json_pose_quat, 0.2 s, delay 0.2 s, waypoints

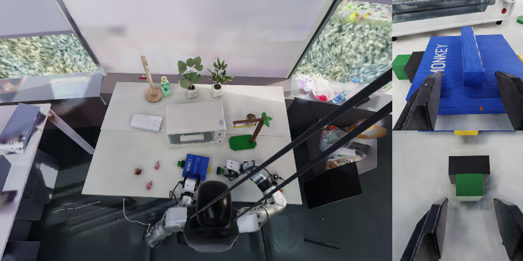R 266 -88 22, 8 69 -72, 99 -13 -1, 42. L 234 86 45, 96 -14 -22, -15 -99 -4, 49. Camera -84 47 1137, 47 3 -88, 5 -100 -1
{"right": {"position": [0.266, -0.088, 0.022], "rotation": [0.249, -0.698, -0.611, -0.277], "gripper": 0.042}, "left": {"position": [0.234, 0.086, 0.045], "rotation": [0.032, 0.779, -0.071, 0.622], "gripper": 0.049}}

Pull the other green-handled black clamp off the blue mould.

{"right": {"position": [0.266, -0.049, 0.048], "rotation": [0.223, -0.719, -0.615, -0.234]}, "left": {"position": [0.250, 0.084, 0.078], "rotation": [0.046, 0.792, -0.136, 0.593], "gripper": 0.050}}
